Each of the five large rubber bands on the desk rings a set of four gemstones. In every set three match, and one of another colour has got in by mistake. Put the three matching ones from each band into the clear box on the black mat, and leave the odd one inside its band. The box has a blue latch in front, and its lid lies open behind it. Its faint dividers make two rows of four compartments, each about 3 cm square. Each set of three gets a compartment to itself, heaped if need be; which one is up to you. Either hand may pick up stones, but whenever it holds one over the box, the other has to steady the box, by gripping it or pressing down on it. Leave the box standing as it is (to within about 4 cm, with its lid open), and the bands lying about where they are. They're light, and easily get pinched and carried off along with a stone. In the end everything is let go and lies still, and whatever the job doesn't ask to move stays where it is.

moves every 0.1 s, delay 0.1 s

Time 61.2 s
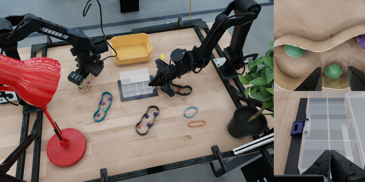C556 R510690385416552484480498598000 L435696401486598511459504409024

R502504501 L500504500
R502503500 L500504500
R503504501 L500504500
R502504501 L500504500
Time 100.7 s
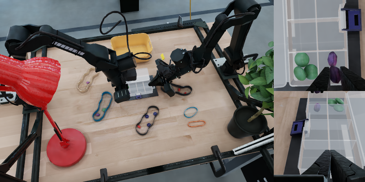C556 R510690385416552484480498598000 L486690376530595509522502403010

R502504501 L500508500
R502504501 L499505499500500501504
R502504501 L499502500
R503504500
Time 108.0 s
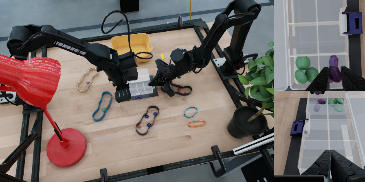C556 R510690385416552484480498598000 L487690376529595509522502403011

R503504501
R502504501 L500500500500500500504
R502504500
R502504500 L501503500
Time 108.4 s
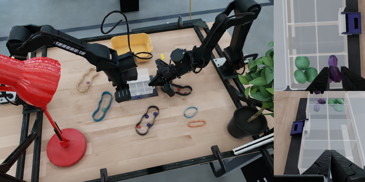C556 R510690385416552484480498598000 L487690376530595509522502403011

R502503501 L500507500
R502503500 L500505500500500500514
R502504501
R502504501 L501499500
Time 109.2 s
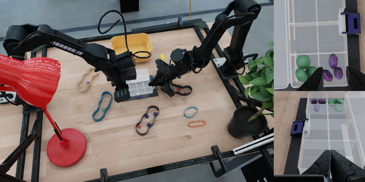C556 R510690385416552484480498598000 L487687376536593510523502403025

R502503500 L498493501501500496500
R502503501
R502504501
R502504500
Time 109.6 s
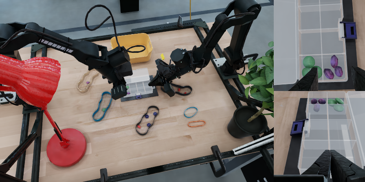C556 R510690385416552484480498598000 L486683377542590511522502403031

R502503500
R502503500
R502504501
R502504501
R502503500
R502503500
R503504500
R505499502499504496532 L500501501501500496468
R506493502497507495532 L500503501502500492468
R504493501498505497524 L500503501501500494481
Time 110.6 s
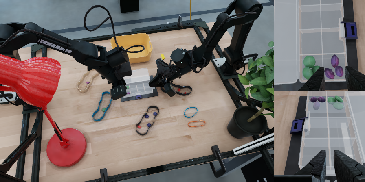C556 R511690385418555486482499598017 L486683377545588512523502403010

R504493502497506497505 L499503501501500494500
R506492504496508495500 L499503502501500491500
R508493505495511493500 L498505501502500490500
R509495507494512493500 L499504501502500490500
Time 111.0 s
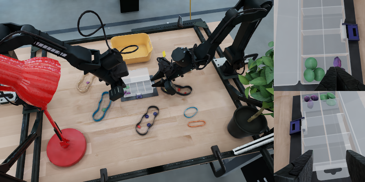C556 R514687386421560492493504600031 L486684378554583514523501403000

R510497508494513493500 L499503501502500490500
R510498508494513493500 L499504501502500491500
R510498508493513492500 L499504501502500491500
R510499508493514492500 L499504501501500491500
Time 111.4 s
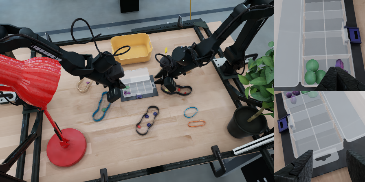C556 R517686389426568500511512599031 L485686378565574516523501403000

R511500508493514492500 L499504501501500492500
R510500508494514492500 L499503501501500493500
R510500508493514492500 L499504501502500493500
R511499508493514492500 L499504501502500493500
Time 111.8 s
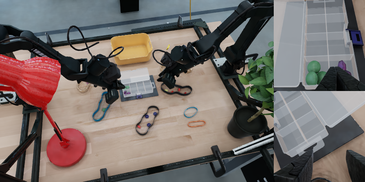C556 R521686393436576507532518593031 L485687379573566518524500403000

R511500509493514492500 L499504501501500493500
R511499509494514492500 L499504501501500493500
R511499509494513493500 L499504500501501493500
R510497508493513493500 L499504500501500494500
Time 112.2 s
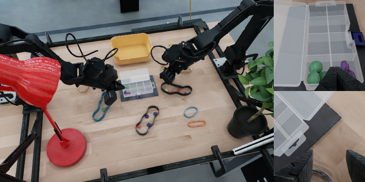C556 R526686397447584512552521583031 L484688379579558519524500403000

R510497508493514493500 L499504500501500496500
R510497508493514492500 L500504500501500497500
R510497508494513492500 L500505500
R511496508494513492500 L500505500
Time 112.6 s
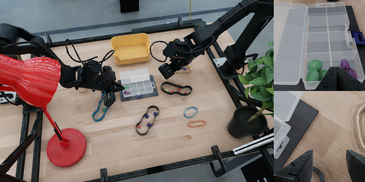C556 R530685401459590513569521569031 L484690379582554520523499403000

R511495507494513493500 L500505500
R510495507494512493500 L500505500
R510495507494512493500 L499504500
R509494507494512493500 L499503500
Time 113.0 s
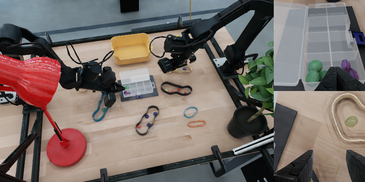C556 R534684404471595512582518555031 L485690379583552520523499403000

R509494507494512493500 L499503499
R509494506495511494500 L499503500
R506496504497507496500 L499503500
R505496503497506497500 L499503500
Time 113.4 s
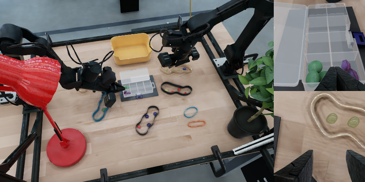C556 R538682407481598509591514540031 L485690379583552520523499403000

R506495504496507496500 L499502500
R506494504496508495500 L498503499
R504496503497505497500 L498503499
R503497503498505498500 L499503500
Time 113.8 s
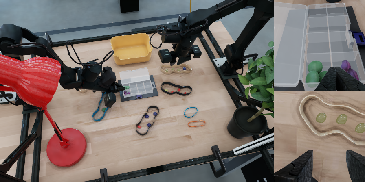C556 R540680408487599506595510531031 L485690379583552520523500403000

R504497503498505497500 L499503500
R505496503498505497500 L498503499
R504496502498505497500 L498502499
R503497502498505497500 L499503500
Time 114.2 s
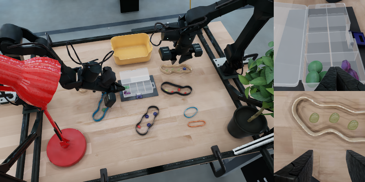C556 R542679409491600504597507524031 L485690379583552520523499403000

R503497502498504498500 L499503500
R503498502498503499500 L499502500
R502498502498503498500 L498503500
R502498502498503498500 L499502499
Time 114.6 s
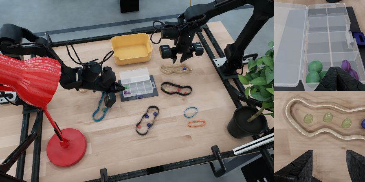C556 R543678410494600502598505519031 L485690379583552520524500403000

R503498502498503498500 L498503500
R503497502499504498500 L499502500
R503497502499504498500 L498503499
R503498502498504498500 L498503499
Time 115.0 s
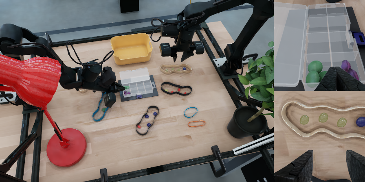C556 R544677411497600500599503514031 L485690379583552520523499403000

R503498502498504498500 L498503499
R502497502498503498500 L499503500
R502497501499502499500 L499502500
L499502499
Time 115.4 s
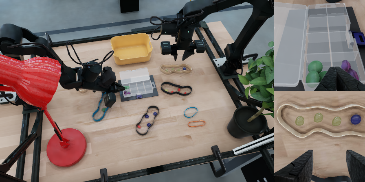C556 R545676412500600498600500509031 L485690379583552520523499403000

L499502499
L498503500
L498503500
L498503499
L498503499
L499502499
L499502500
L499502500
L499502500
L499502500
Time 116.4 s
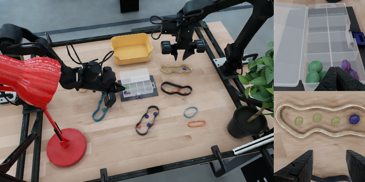C556 R546676412500600497600500508031 L485690379583552520523500403000

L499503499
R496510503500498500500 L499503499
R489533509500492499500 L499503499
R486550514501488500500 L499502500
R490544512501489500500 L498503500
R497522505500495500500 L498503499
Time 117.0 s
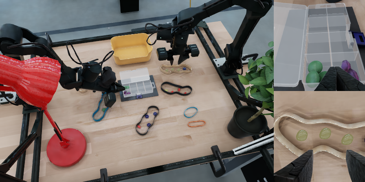C556 R542689415500600498598500519031 L485690379583552520523499403000

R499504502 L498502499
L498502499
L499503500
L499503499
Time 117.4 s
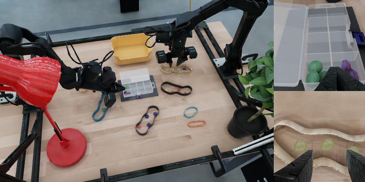C556 R542692416501600497598499522031 L485690379583552520523499403000

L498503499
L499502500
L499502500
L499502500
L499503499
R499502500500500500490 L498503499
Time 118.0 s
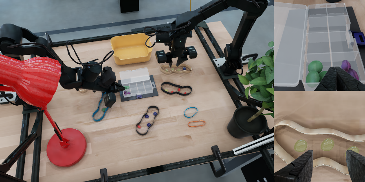C556 R542692416501600497598500522031 L485690379583552520524500403000

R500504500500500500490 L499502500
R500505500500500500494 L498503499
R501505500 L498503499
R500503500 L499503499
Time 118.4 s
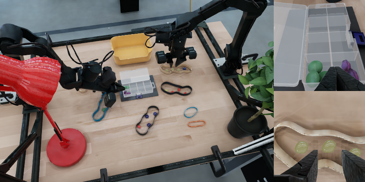C556 R541693416500600498598500522022 L485690379583552520524500403000

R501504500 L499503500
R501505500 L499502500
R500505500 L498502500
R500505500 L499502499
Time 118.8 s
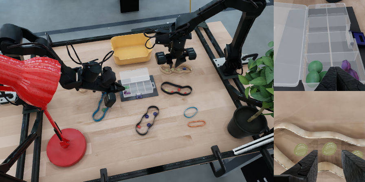C556 R541695416500600498598500522022 L485690379583552520524500403000

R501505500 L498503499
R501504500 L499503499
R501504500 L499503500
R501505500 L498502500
